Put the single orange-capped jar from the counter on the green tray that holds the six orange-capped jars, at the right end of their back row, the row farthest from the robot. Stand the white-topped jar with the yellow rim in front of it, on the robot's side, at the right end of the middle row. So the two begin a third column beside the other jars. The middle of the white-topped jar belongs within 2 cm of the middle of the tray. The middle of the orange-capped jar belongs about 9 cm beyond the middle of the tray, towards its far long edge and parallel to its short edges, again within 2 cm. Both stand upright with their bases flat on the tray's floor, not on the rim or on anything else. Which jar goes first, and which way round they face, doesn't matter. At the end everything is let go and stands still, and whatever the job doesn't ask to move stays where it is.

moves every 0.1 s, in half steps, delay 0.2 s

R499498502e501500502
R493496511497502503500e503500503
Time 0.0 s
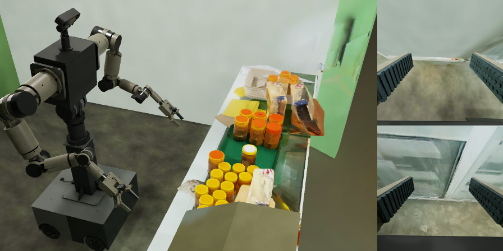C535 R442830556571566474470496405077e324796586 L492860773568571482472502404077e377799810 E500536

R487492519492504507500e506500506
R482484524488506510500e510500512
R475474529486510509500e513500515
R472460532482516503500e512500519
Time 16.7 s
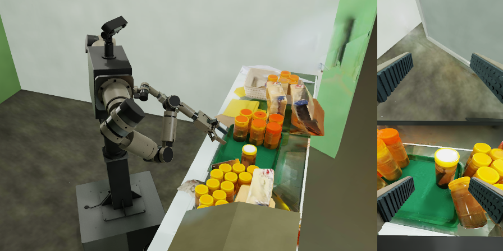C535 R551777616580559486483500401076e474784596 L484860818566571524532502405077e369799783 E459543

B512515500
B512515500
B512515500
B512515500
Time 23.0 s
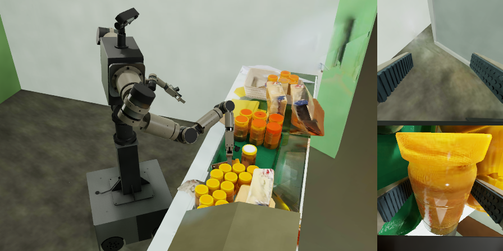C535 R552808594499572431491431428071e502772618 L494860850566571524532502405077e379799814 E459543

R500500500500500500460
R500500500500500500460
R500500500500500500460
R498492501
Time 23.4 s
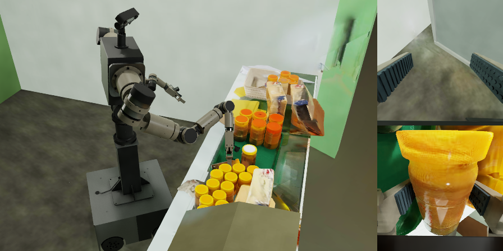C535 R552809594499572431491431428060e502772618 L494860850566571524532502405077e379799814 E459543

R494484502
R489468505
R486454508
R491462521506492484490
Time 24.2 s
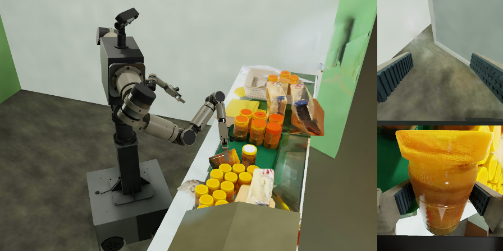C535 R549798600514576436487438423060e499775617 L494860850566571524533502405077e379799814 E459543

R496478532514486470490
R498478531515484468490
R500478532515484468490
R500478532514486470490
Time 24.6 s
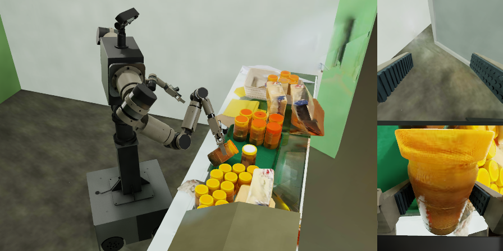C535 R549792608543575450482453414060e492781616 L493860850566571524533502405077e379799814 E459543

R502478532514486470490
R504478531516486470490
R503480529516486470490
R505480528514486470490
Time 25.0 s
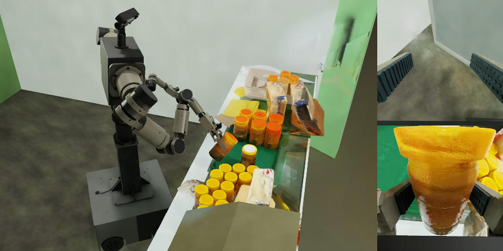C535 R550786616565567464482468407060e485787612 L494860850566571524533502405077e379799814 E459543

R505480528514486470490
R507480527516486470490e430530467
R509480527514486470490e423526461
R509482527514486470490
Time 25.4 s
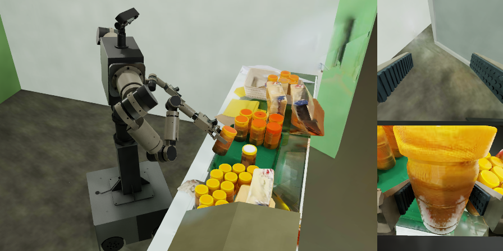C535 R552781622584551480487483402061e473792603 L494860850566571524533502405077e379799814 E459543

R512482523514486470490
R514484522514486470490
R514482522514486470490
R506494508505494485490e465498469
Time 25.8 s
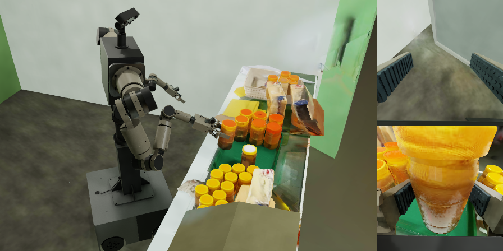C535 R555776628594533494495495400061e461795593 L494860850566571524533502405077e379799814 E459543

R501504497e484504504
hold
hold
hold
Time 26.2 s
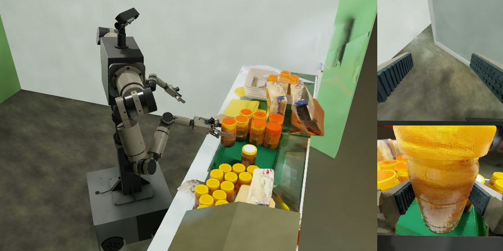C535 R556775630597524499499499400060e454794585 L494860850566571524532502405077e379799815 E459543

R506500504e503500501
R520504511499498498490e510500504
R540508518498498496490e519498505
R557514522496498495490e530498509
R573520524495496493490e534496509
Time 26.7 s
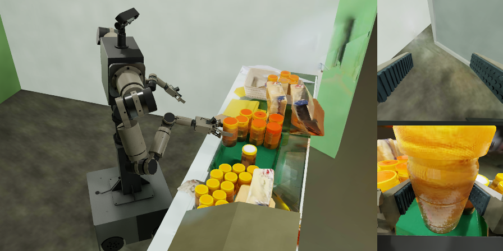C535 R559776632597523499500499400060e456794586 L494860850566571524532502405077e379799815 E459543

R585526521496496495490e541494511
R591532516e547494515
R596534507e548492517
R597536498501500502490e547490515
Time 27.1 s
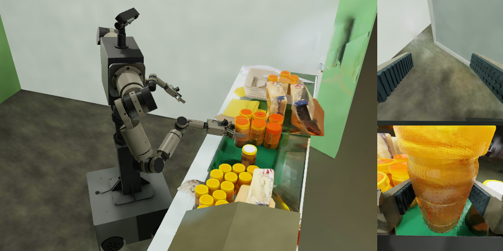C535 R576781637598520501502495400060e464793588 L494860850566571524532502405077e379799815 E459543

R592536492e545488514
R583534487503500503490e540486512
R573530482507500506490e537488511
R559524480506502504490e530488509
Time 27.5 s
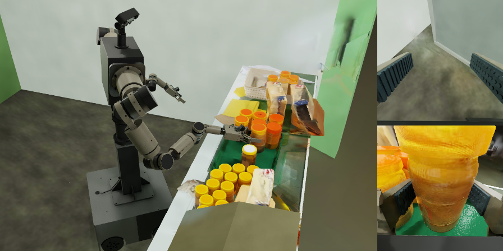C535 R597790637598521502503496400061e474791592 L494860850566571524532502405077e379799815 E459543

R543518484503502503490e523490508
R525510492e513494505
R507502497e504498500
hold
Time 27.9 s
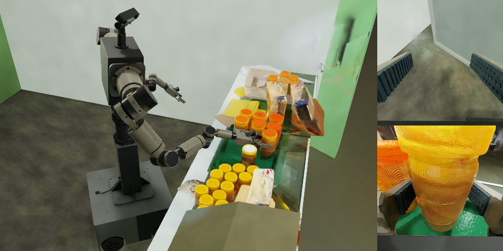C535 R608795633597524502503499400061e480788593 L494860850566571524532502405077e379799815 E459543

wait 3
R500502500
R500504500
R500504500
R500504500
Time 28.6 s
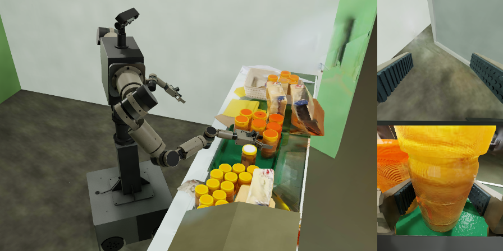C535 R609796633597524502503500400061e480788593 L494860850566571524532502405077e379799815 E459543

R499504498
R499506498
R500506500
hold
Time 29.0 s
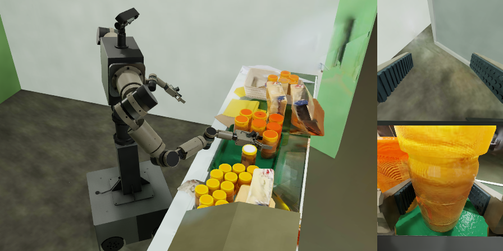C535 R609797633597524502503500400061e480788593 L494860850566571524532502405077e379799815 E459543

R500504500
R500504500
R499504498
R501506497
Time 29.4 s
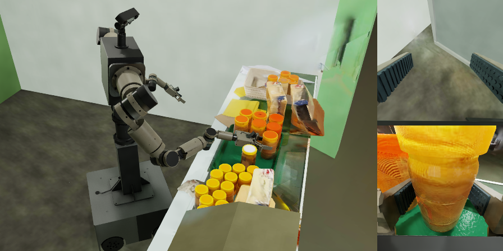C535 R609797633597524502503499400061e480789594 L494860850566571524532502405077e379799815 E459543

R502506499
hold
R500500500
hold
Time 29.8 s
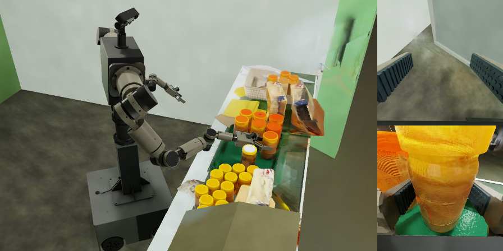C535 R609798633597524502503500400061e480789594 L494860850566571524532502405077e379799815 E459543

hold
hold
R500500500500500500516
R500500500500500500516
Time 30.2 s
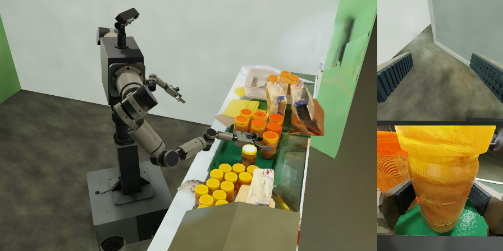C535 R609798633597524502503500400061e480789594 L494860850566571524532502405077e379799815 E459543

R500500500500500500514
hold
hold
hold
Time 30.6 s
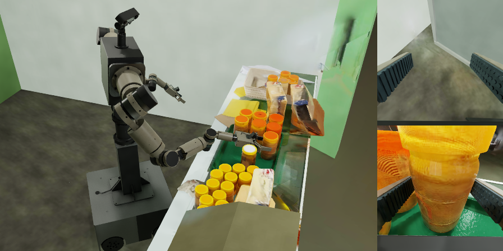C535 R609798633597524502503500400075e480789594 L494860850566571524532502405077e379799815 E459543

hold
R485478500500506500500
R470456500502512499500
R471444508501510508500
R475440513501506517500
R477434516503504516500
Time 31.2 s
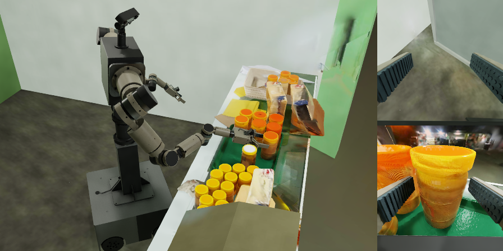C535 R605792633597526496496500400075e480789596 L494860850566571524532502405077e379799815 E459543

R476434515502506514500
R453438511501510508500
R430444508502514504500
R424448506502516504500
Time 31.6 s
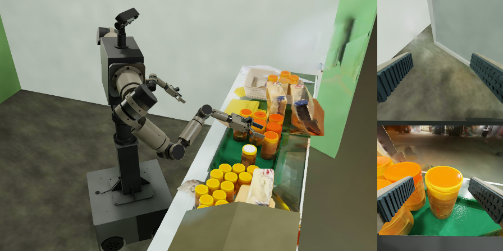C535 R598779635592538491490499400075e487786605 L494860850566571524532502405077e379799815 E459543

R425448508502514504500
R425448508502514504500
R425448508502514504500
R459468506503508501500
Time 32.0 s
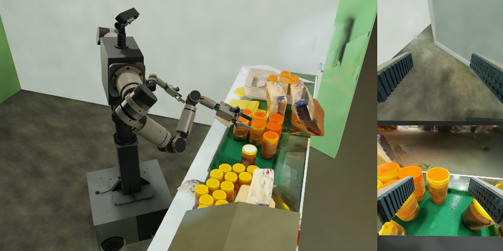C535 R581768635589541480478499402075e488784616 L494860850566571524532502405077e379799814 E459543

R493492505
hold
hold
hold
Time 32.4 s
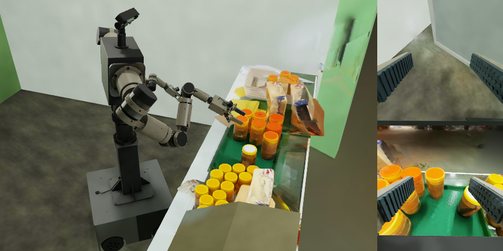C535 R573762636587542476473500404075e489782621 L494860850566571524532502405077e379799814 E459543

R501514487e493510483
R500554452502502499500e468532440
R492592414e437552392
R477606397e415548362
R463600401498498501500e406530357
R459578422497496503500e415510377
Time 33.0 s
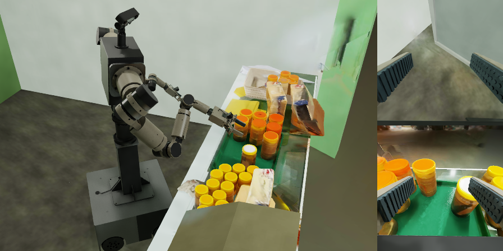C535 R572779622588542476473502404075e479789604 L493860850566571524533502406077e379799814 E459543

R469546452497496503500e446498427
R489516483e478498472
R498504494
hold
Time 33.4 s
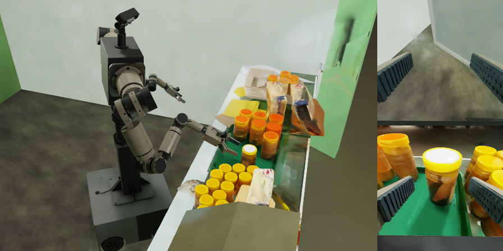C535 R566790610588542477475500403075e465792585 L494860850566571524532502405077e379799815 E459543

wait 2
R511506500
R521510498
R518508497
R520508496
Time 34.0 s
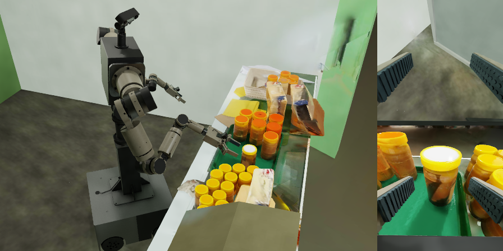C535 R567791609588542477475500403075e465792584 L494860849566571524532502405077e379799815 E459543

R524510496
R520510496
R519510494
R524510494
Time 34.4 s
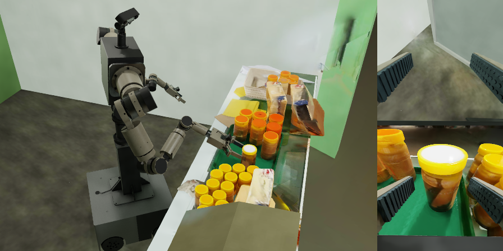C535 R572793609588542477475500403075e467791583 L494860850566571524532502405077e379799815 E459543

R524510494
R521510493
R519510494
R514506496
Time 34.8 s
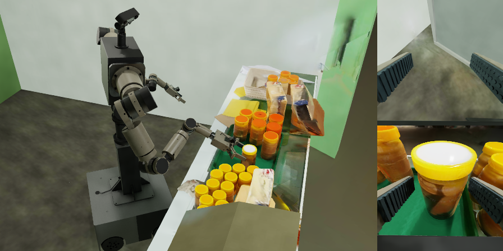C535 R577795608588542477475500403075e468790583 L494860850566571524532502405077e379799815 E459543

R511504495
R514506496
R508504499500502500460
R502500499500502500460
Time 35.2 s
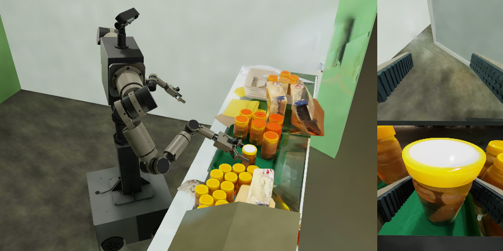C535 R580797607588542477475500403075e469790582 L494860850566571524532502405077e379799815 E459543

R500500500500500500460
R500500500500500500460
R500500500500500500460
R500500500500500500460
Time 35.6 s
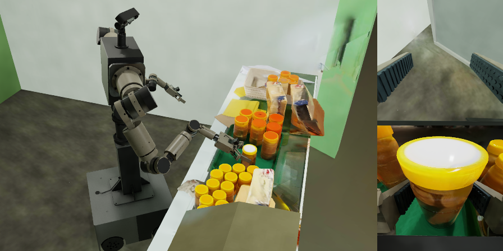C535 R580797606588542477474500403061e470790583 L494860850566571524532502405077e379799815 E459543

R500490500
R498482501
R507472521
R515466539
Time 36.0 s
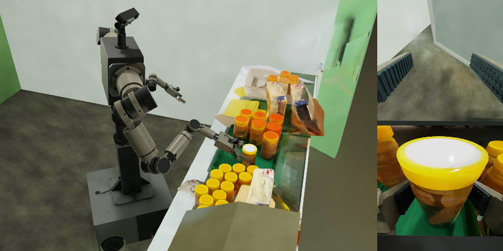C535 R580796606587543477474500403061e471790583 L494860850566571524532502405077e379799815 E459543

R508480525
R502496506
hold
hold
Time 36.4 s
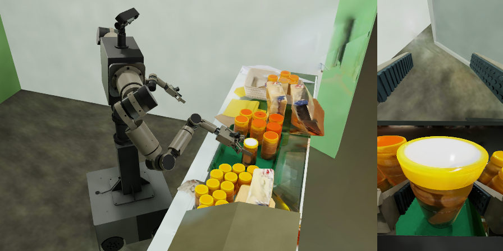C535 R582791612587543477474500403061e476789588 L494860850566571524532502405077e379799815 E459543

hold
R506502519500492500490e500500500
R519508561498476501490e504498500
R526514604498460501490e507496501
R523512623500454500490e510496502
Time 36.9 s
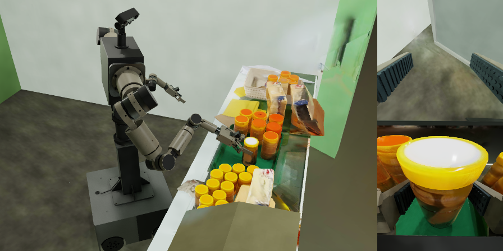C535 R583792616589543482480500402061e476789588 L494860850566571524532502405077e379799815 E459543

R513510609500460500490e510496502
R505506569500476500490e507498501
R501500523500492500490e503500501
hold
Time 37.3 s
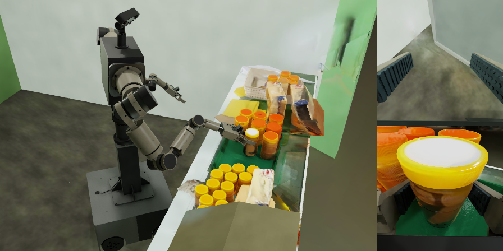C535 R587794640590543510511500401061e477788588 L494860850566571524532502405077e379799815 E459543

hold
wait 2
R500502500
R500504500
R500506500
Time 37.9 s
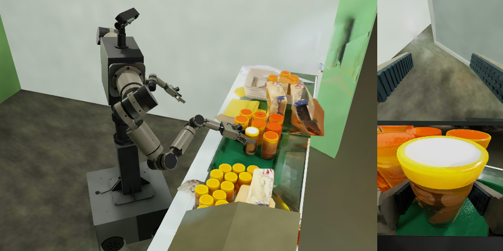C535 R588794641590543512513500401061e478788588 L494860850566571524532502405077e379799815 E459543

R500506500
R500504500
R500504500
R500504500
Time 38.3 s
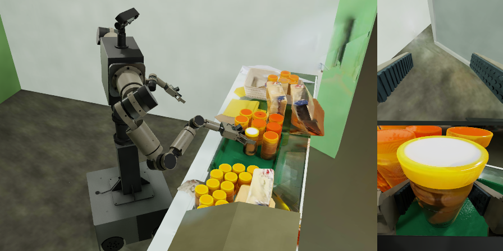C535 R588795641590543512513500401061e477788588 L494860850566571524532502405077e379799815 E459543

R500504500
R500506500
R500506500
R500506500
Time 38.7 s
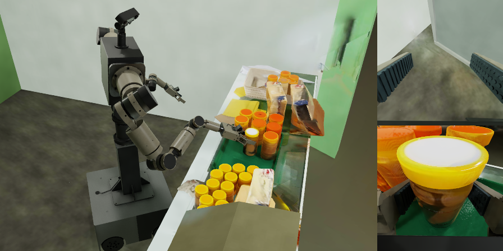C535 R588796641590543512513500401061e477789588 L494860850566571524532502405077e379799815 E459543

R500504500
R500504500
R500506500
R500500500
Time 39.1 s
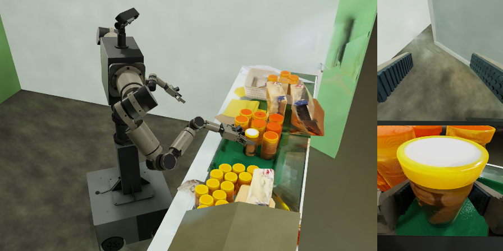C535 R588797641590542512513500401061e476789588 L494860850566571524532502405077e379799815 E459543

hold
hold
hold
R500502500500500500516
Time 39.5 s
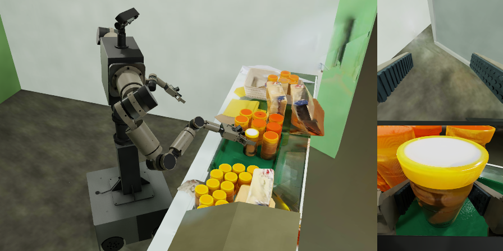C535 R588797641590543512513500401061e476789588 L494860850566571524532502405077e379799815 E459543

R500502500500500500516
R500502500500500500514
hold
hold
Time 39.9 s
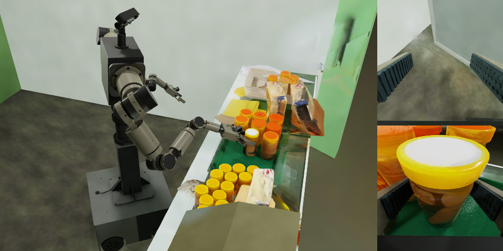C535 R588797641590543512513500401074e476789588 L494860850566571524532502405077e379799815 E459543

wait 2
R484486498
R465472495
R450458495
R439448493
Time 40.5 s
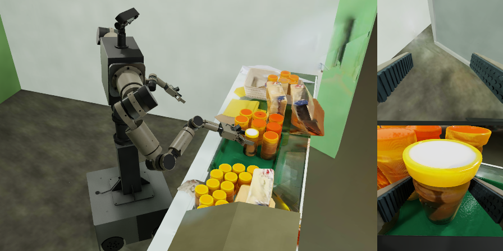C535 R585795641590543512513500401076e476789588 L494860850566571524532502405077e379799815 E459543

R432442494
R427438491
R437444494
R446454496
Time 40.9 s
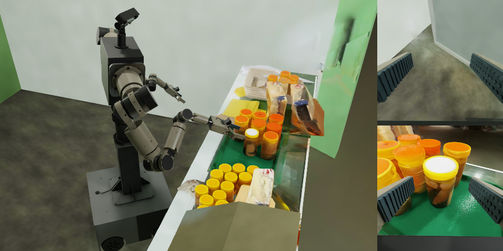C535 R571783639590543511513500401076e474790588 L494860850566571524532502405077e379799815 E459543

R471476499
R497494503e495506513
Re494506511
hold
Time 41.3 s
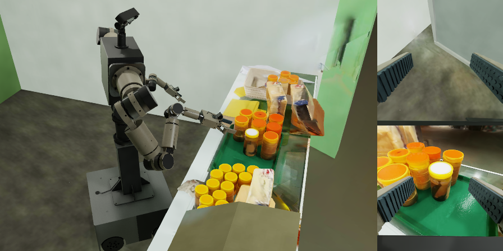C535 R562775638590543512513500401076e474790590 L494860850566571524532502405077e379799815 E459543

hold
hold
hold
hold
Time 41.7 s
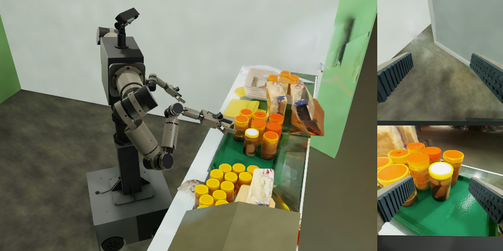C535 R562775638590543512513500401076e474791591 L494860850566571524532502405077e379799815 E459543

hold
hold
hold
hold
